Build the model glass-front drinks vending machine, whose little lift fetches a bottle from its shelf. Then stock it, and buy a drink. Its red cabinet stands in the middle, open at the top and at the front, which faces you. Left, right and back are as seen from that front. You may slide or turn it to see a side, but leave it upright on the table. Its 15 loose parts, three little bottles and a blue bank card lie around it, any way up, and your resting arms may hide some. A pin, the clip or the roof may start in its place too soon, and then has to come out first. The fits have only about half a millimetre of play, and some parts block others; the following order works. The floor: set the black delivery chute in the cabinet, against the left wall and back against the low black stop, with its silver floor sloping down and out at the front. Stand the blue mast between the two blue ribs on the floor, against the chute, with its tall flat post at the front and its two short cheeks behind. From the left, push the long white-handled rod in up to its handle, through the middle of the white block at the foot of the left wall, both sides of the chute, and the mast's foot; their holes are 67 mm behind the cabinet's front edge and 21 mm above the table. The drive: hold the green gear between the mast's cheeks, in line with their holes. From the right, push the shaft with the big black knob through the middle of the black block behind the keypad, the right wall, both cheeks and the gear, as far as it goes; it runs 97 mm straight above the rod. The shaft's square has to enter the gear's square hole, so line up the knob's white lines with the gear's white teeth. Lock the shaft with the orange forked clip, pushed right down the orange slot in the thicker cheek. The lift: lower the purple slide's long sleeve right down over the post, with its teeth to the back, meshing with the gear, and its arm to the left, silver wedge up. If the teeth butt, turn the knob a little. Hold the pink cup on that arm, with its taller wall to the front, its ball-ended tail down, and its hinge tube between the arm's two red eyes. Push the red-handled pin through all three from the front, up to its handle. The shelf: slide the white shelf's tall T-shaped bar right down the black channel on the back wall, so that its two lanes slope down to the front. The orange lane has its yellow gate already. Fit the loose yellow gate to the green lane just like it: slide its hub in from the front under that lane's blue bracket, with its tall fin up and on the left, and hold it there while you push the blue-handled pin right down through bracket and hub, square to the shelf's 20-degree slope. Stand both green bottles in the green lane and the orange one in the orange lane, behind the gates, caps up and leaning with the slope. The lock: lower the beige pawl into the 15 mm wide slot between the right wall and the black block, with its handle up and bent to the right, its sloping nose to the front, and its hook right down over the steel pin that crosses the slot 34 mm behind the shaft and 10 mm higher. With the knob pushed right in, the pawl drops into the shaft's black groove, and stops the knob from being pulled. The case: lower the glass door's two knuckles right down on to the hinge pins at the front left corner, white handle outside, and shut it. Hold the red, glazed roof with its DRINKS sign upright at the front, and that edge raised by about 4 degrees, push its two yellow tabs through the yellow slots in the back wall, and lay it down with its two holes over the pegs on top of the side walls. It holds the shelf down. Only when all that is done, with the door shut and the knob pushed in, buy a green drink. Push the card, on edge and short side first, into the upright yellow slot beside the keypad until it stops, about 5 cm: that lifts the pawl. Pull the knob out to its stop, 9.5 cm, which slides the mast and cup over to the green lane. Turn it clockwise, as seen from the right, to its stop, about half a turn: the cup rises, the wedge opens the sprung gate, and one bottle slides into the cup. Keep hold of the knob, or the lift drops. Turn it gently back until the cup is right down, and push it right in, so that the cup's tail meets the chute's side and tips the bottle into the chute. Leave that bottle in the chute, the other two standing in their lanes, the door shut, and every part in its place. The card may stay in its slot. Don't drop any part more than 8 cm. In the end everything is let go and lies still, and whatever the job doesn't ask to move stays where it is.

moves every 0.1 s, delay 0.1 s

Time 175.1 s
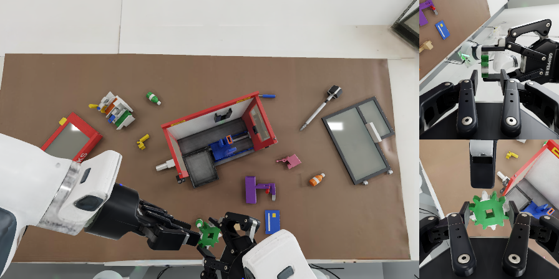C582 R496614218453586522542500591052e608583120 L489606219576552462546415476036e395583134

L508512500502499503500
L508513500502499503500
L507514500502498503500
L505513501502498502500
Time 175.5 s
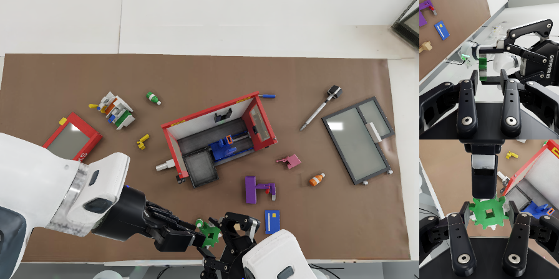C582 R496614218453586522542500591052e608583120 L492607219576553462547415475036e395583135

L503511501502498502500
L501510501502498502500
L500510501502498502500
L500510501502498502500
L500510501502498502500
L500510501502498502500
L500510500502498502500
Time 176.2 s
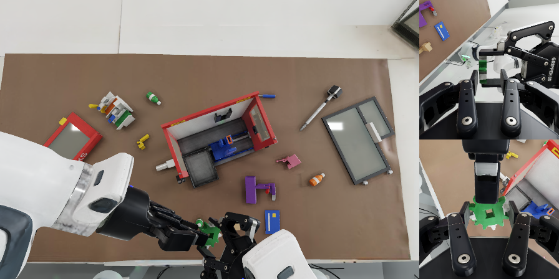C582 R496614218453586522542500591052e608583120 L493608219576553463547415475036e395583135

L500509499
L498506498
L497504498
L496503498
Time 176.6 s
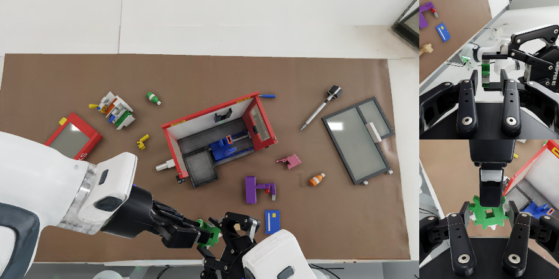C582 R496614218453586522542500591052e608583120 L494609219576553463547415476036e395583135

L496503498
L496503498
L497503498
L497502497
L498501497
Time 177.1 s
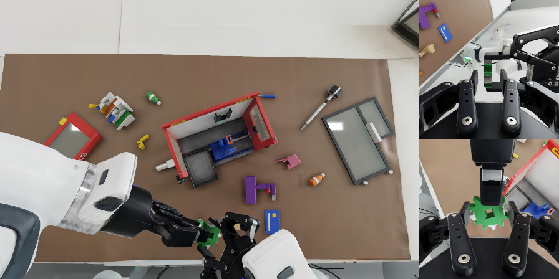C582 R496614218453586522542500591052e608583119 L493610220576554464548416475036e395583135

L498500497
L498500497
L499500497
L499500498
L499500498
L498500498
L498500498
L498500498
L498500498500500500464
L498500498500500500464
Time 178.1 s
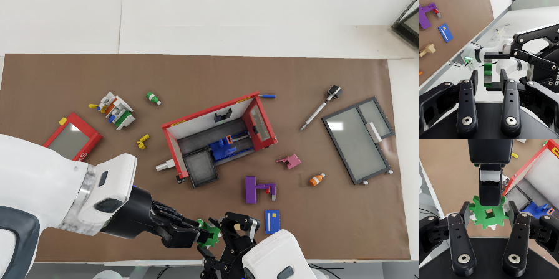C582 R496614218453586522542500591052e608583119 L493610220576555464548416475035e395583134

L498500498500500500465
L499500498500500500481
L499499498500500500488
L499499498500500500488
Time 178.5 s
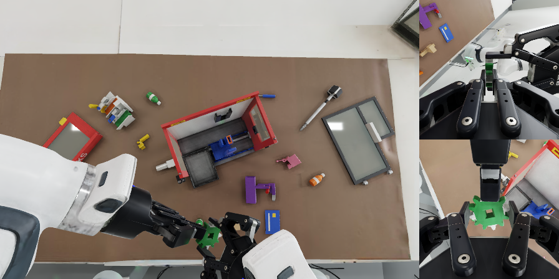C582 R496613218453586522541500591052e608583119 L493610219575555464549416475012e395583134

L499499498500500500488
L499499498
L499499498
L499499498
L499499498
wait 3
R501501502
R501501502
R501501502
R501501502
R501501502
R500500501500500500519
R500500499500500500519
R500500499500500500519
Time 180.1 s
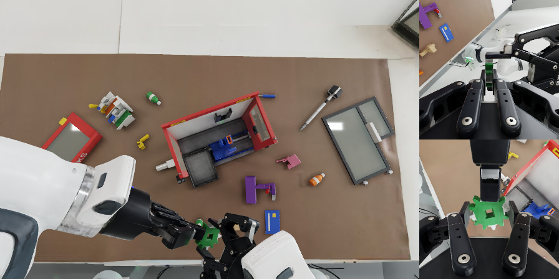C582 R496613218453586522541500591055e608583119 L493610219576555464549417475012e395583133

R500500499500500500514
R504489495
R509479492 L500502502
R515469490 L500502503
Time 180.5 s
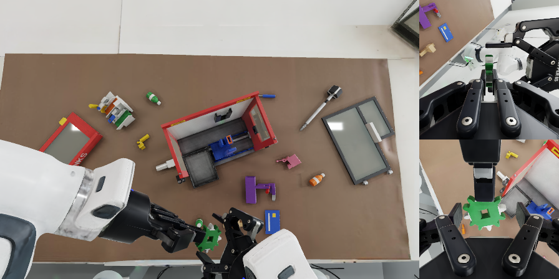C582 R496613218453585522542500591071e609583119 L493610218575555464549417474012e395583133

R520462487 L500501503
R516470489 L500501503
R511480492 L500500503
R505491495 L501500503
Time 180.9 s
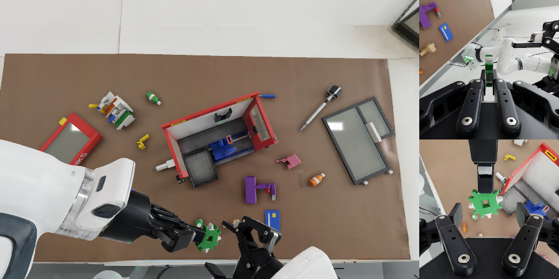C582 R500605216452585523542499591071e610584117 L492610218575555464549417474012e395583133

R502497497 L501500503
R502498497 L501500503
R502498497 L501500503
R502498497 L501500503
R502497497 L501500503
R502497497 L501500503
R501496498 L501500503
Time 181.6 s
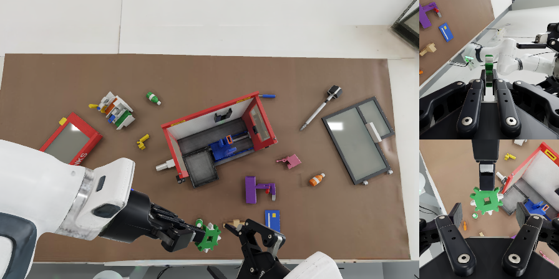C582 R501604215452585523542499591071e611584116 L492610218576555464549417474012e395583133

R501496499 L501500502
R500496499 L501500502
R500497500 L501500502
R499498501 L501500502
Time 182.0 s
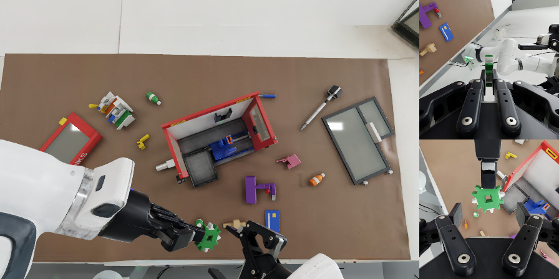C582 R502603215452585522542500591071e611584116 L492610218576555464549417474012e395583133

R499500502 L501500502
R499500502 L501500502
R499500502 L501499501
R498500502 L501499501
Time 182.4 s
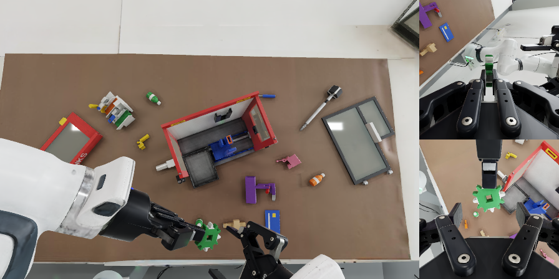C582 R502603215452585522542500591071e611584116 L492611219575555464549417475012e395583133

R498500501 L501498501
R498500501 L501498501
R498500501 L501497501
R498500501 L501497501
R498500501 L501497501
R498500502 L501497501
R498500502 L501497501
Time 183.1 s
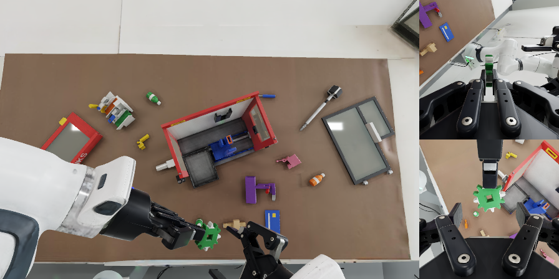C582 R502603215453585522542500591071e611584117 L492611219575555464549417475012e395583133

R498500502 L501497501
L501498500
hold
hold
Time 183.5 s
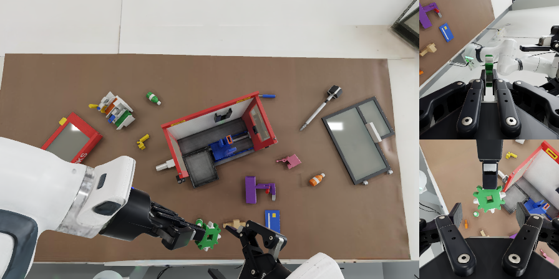C582 R501603215453585521541500591071e610584117 L492610219575555464549417474012e395583133

hold
hold
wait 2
R513505504499504499500 L503506506504507499490
R525510509497508497500 L505512512508514499490
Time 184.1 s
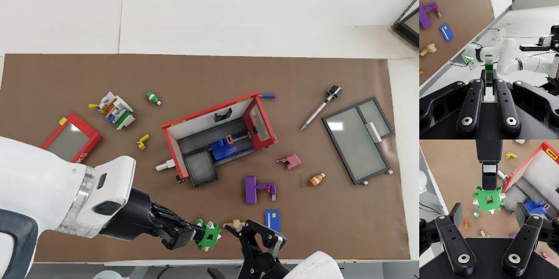C582 R501603215453586521541500591071e610584117 L493610219575555464549417474012e395583134

R543518515494514496492 L508522523514524499490
R556523519492519495492 L510531532519531499490
R568528522491524494487 L512538540523538499490
R576532522490526493494 L514542545526543499490
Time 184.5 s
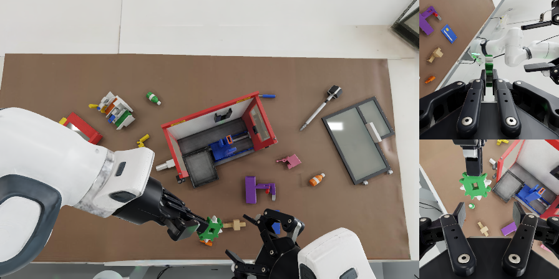C582 R512607221460589521552504585064e610584117 L494615223568558455539420455012e400584144

R580534521490528492491 L515542547527545500490
R581534519490528492495 L517541547528546500490
R580534519490528493492 L518540547529546499490
R579535518490528493500 L518538546530547499490
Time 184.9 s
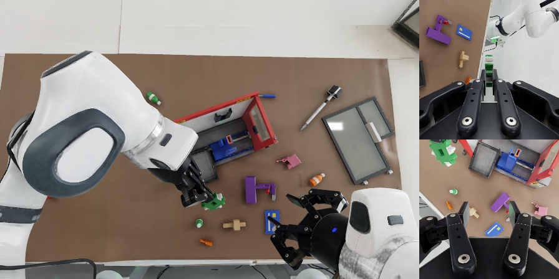C582 R535616230473594519573507568054e609584117 L497629235547570446511435425012e412591166

R578535519490528493492 L517537546530547498490
R577535520489528492495 L517536546529547498490
R575536522489527492491 L517535546529545498490
R574536524489527492495 L518535546528544498490
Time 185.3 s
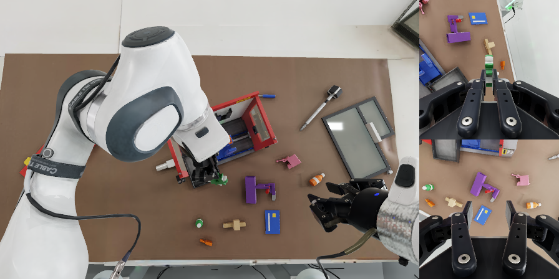C582 R559625237486598514589507544046e608583118 L501641247525584451471458414012e424604182

R569534524489526493494 L517531542526541498490e537549526
R564531523489525493500 L516526537524537498490
R554524521491521494500 L514523534522535498490
R546519519492518495500 L513521534522533498490e515506495
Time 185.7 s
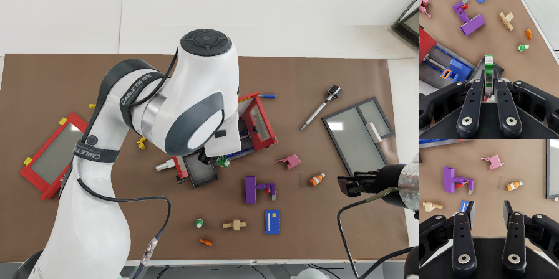C582 R581635244496600505598503519040e605582124 L505652258510593464437478425012e434616189

R528511513495512496500 L512519533522531498490
R514505507498507498500 L511518531521529499490
R504500502499504498500 L509517525518527499490
R501498498 L506516521516525500490
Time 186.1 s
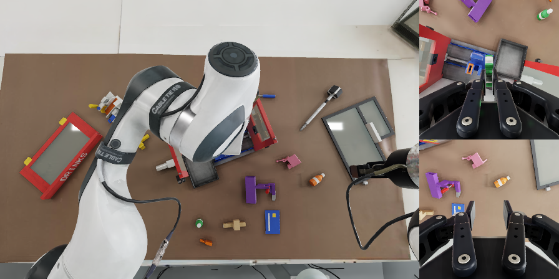C582 R590639248499600500600501508040e604582130 L509660268505598481418493444012e437618189

R501498497 L503517516515522501490
R500499498 L500517513514521501490
L498518505510515501490
L495519498507511501490
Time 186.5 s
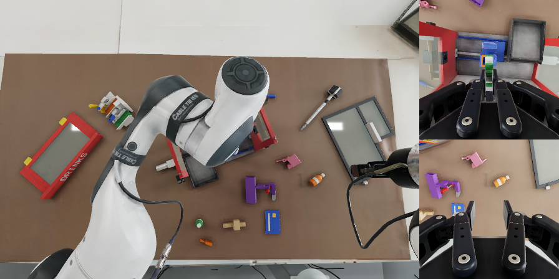C582 R590639248500600499600501507040e604582131 L512667274503600492408500460012e438617187

L494518495505507502490
L494518494505506502490
L494516494505505502490
L495514494505504502490
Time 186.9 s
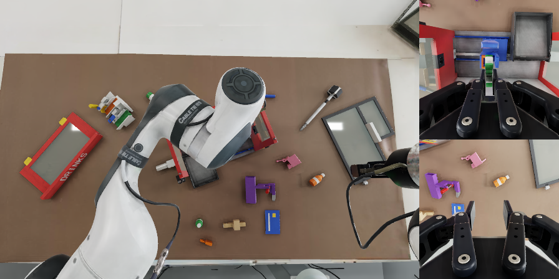C582 R590639248500600499600500507040e604582131 L512675275503600493407500464012e437614185

L495507494505504501490
R502500499 L495500495504504501490
R502500499 L495495495504504501490
L495493496504504501490
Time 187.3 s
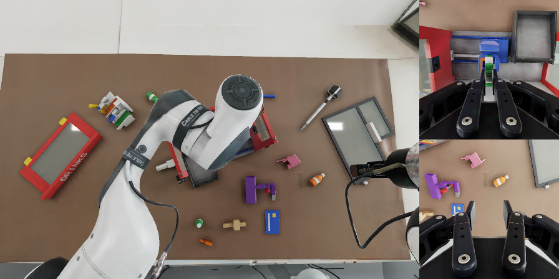C582 R590639248501600499600499506040e603582131 L512679274503600493407500464012e436613184

L495493496504504501490
L496494496504504501490
L496494497504504501490
L496494497504504501490
L496494497504504501490
L496494497504504501490
L496494497504504501490
L496496496504504501490
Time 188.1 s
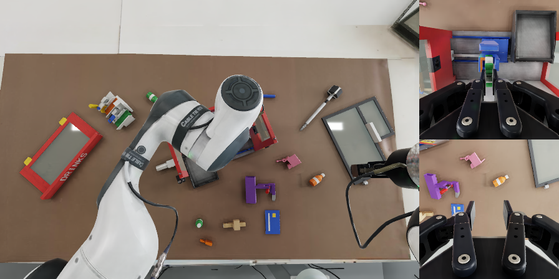C582 R591639248501600499600499506040e603582131 L512678274503600494406501465012e436612184

L495500495502503502490
L496504495
L496508497
L497510498
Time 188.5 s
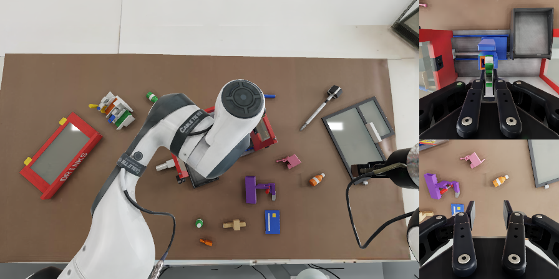C582 R591639248501600500600499506040e603582131 L512675274503600498406502467012e435609181

L498510499
L499509499
L499508499
L499508499
L499508499
L499508499
L499508499
L499507499
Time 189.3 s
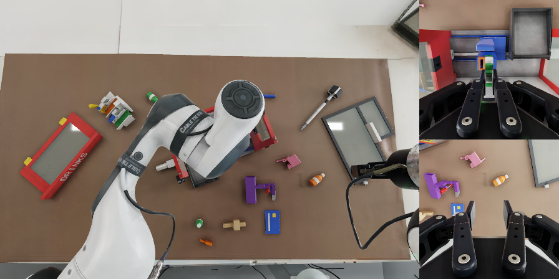C582 R591639248501600499600499506040e603582130 L511676273502600497406501467012e435609181

L500505500
L500502500
hold
hold
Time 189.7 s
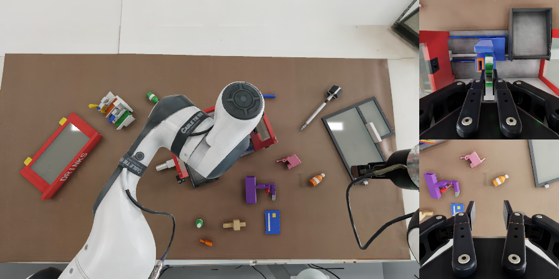C582 R591639248501600499600499506040e604582130 L511677273501600497405500467012e435609181

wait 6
L500503501500499500490
L500506501
L500507500
L501508500
L501506500
L501503500
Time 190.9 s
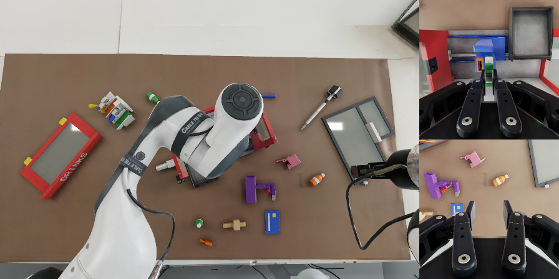C582 R591639248501600499600499506040e604582130 L511679273501600497405500467012e435609181

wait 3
L501504500
L501507500
L501508500
L500510500
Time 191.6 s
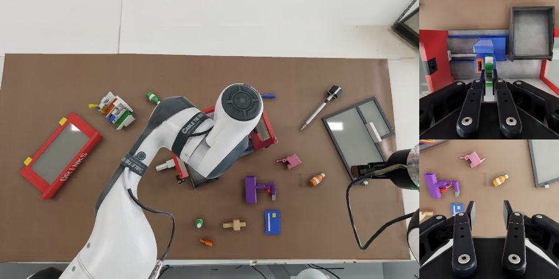C582 R591639248501600499600499506040e604582130 L511680273501600497405500467012e435609181

L500510500
L500509500
L501510500
L501510500
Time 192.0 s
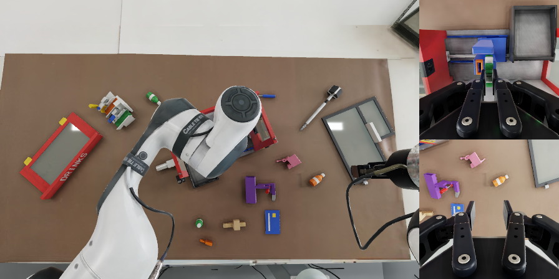C582 R591639248501600500600499506040e604582130 L511682273501600497406500467012e435609181

L501509500
L501510500
L501510500
L501510500
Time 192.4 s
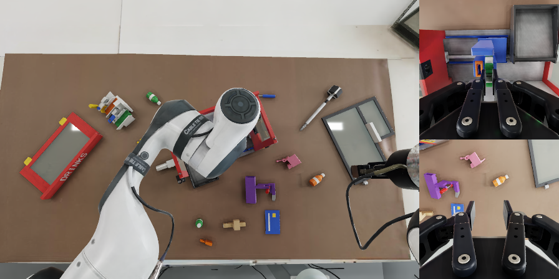C582 R591639248501600500600499506040e604582130 L511684273501600497406500467012e435609181

L501510500
L501511500
L501510500
L501508500
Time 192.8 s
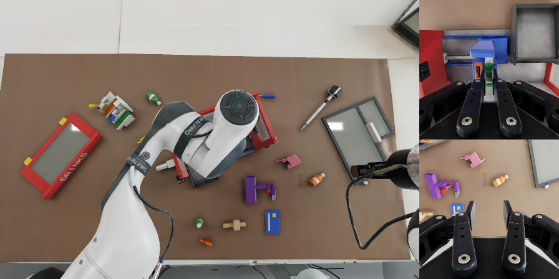C582 R591639248501600500600499506040e604582130 L511687273501600497406500467012e435609181

L501505500
L501503501
L501502501
L501502501
L501502501
L501502501
L501502501
L501502501
L501502501
L501502501
hold
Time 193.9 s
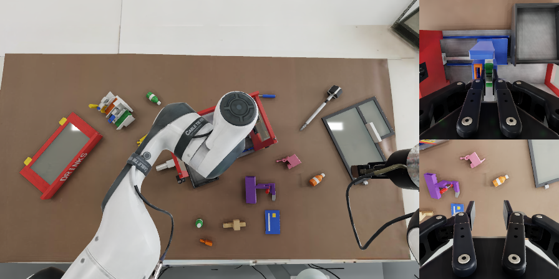C582 R591639248501600500600499506040e604582130 L511688273501600497406500467012e435609181

hold
hold
hold
hold
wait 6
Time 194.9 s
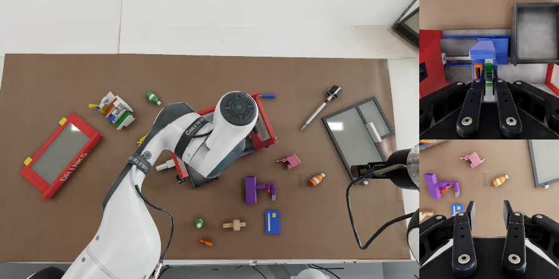C582 R591639248501600500600500506040e604582130 L511688273501600497406500467012e435610181

hold
hold
hold
hold
hold
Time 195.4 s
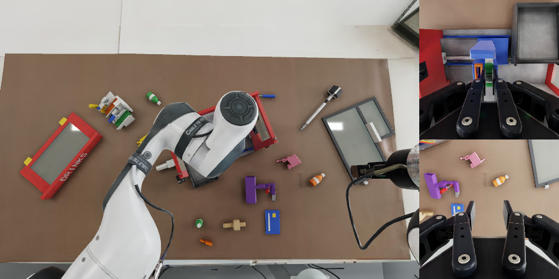C582 R591639248501600500600500506040e604582130 L511688273501600497406500467012e435610181

hold
hold
hold
hold
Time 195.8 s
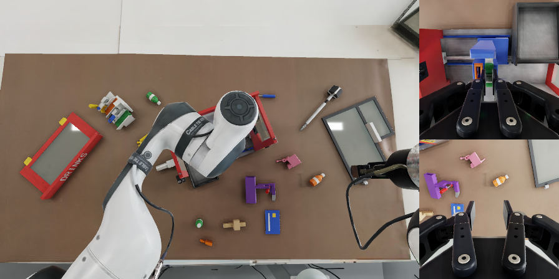C582 R591639248501600500600500506040e604582130 L511688273501600497406500467012e436610182

hold
R505509509501502503500
R510517518501505506500
R517529530501508510506
R522538540501509512506
R528547550501511514509
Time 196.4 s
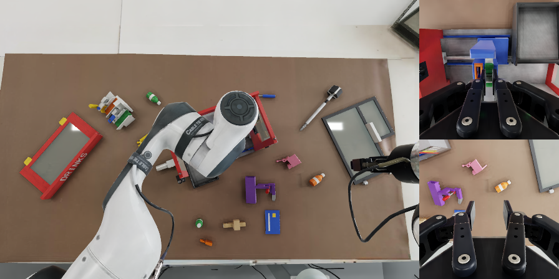C582 R593643252494600502600506501043e604582133 L511688273501600497406500467012e436610182

R531552556501512516500
R533554559500513517506
R534554560500513517500
R533552562501513516506
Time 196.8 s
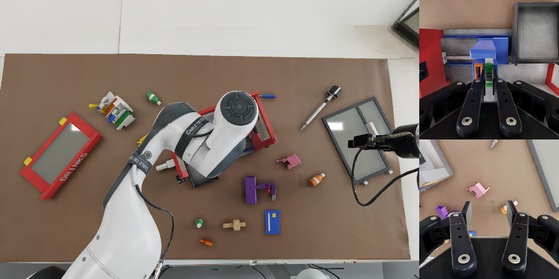C582 R602659267477597506596524488050e605583145 L511688273501600497406500467012e436610182

R532550565501513516500
R532549566501512516505
R532550567501512516500
R533551569501512516505
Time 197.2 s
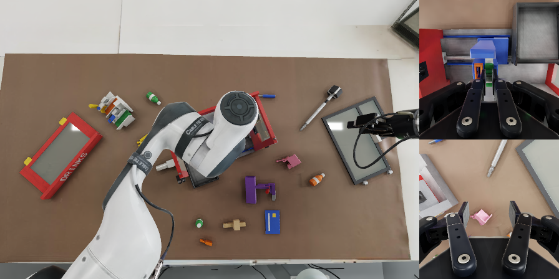C582 R612674283461591513587542475056e606587162 L511688273501600497406500467012e436610182

R533552569502512516500
R533552570502511516506
R532552570502511516500
R529549566502510516500
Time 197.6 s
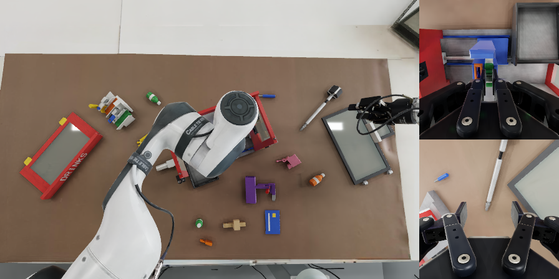C582 R622690300449583523574556463062e610598181 L511688273501600497406500467012e436610182

R524546562502508516500
R519538554502506515500
R515531547502504514500
R507517534501502511500
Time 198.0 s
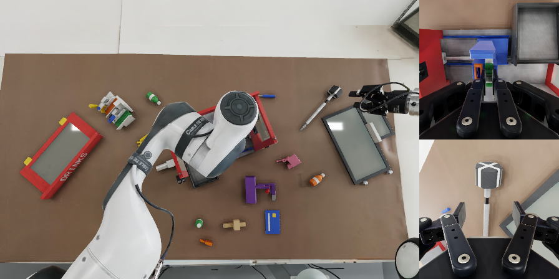C582 R632705316442575531561566456063e617613195 L511688273501600497406500467012e436610182

R500506522501500508500
R495498514500498505500
R491493509500498504500
R491493506499498504500
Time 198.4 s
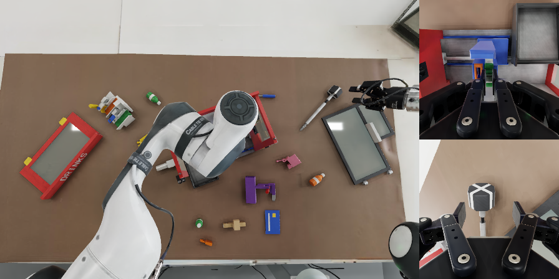C582 R635709321439572534558569456063e621621200 L511688273501600497406500467012e435610182

R491496504499499504500
R492497503499499504500
R492498503499498504500
R492498502499498504500
R492498503499498504500
R492498503499498504500
R492498503499498504500
R492498502499498504500
R492498502499498504500
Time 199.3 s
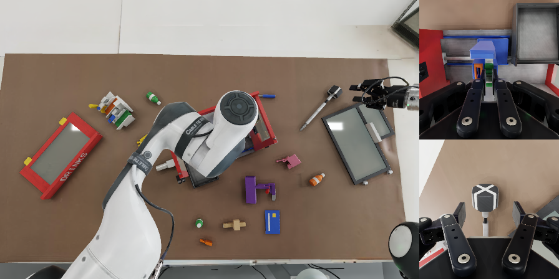C582 R634708322439572534558569457063e621621200 L511688273501600497406500467012e435610182

R494499503499499504500
R496500503499499503500
R497500503499500503500
R497500503499500503500
R496500503499499503500
R496500503499499503500
R496500503499499503500
R497500503
R497501503
R497501503
